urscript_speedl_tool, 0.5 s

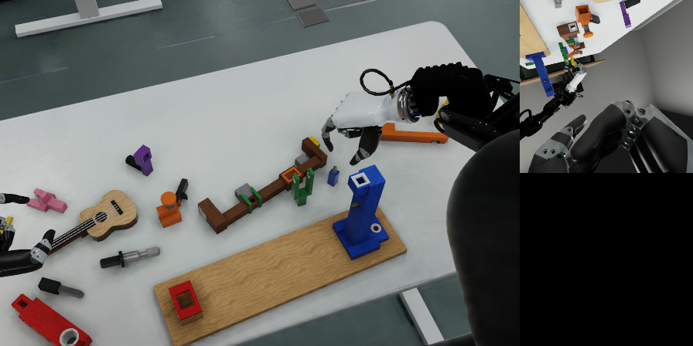R 146 788 598, -38 82 -43, -77 -2 63, 38, tips -46 120 180, -50 179 197, -52 124 145, -72 130 134, -91 136 124. L -298 643 383, 69 15 71, -65 -29 70, 51, tips 51 104 186, 54 188 196, 55 125 144, 76 130 135, 96 133 126. Camera 858, 0 82 58, 100 0 0

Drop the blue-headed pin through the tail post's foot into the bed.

speedl(in_tool([-0.008, 0.003, 0.013, 0.01, -0.15, -0.15]), a=5) # right
rq_move(134) # right
set_thumb([0.000, 0.000, 0.000]) # right
set_index([0.000, 0.000, 0.000]) # right
set_middle([0.000, 0.000, 0.000]) # right
set_ring([0.000, 0.000, 0.000]) # right
set_little([0.000, 0.000, 0.000]) # right
speedl(in_tool([0.000, 0.000, 0.000, 0.00, 0.00, 0.00]), a=5) # left
rq_move(102) # left
set_thumb([0.000, 0.000, 0.000]) # left
set_index([0.000, 0.002, 0.000]) # left
set_middle([0.000, 0.000, 0.000]) # left
set_ring([0.000, 0.000, 0.000]) # left
set_little([0.000, 0.000, 0.000]) # left
